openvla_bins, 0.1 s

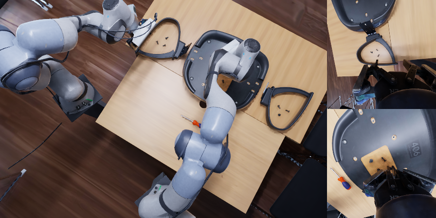R 363 -208 1270, 0 15 99, 81 -58 9, 14. L -100 -364 1214, 31 15 94, -61 79 8, 88. Camera 1347, 0 -15 -99

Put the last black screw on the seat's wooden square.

128 129 132 128 128 128 0 128 128 128 128 128 128 254
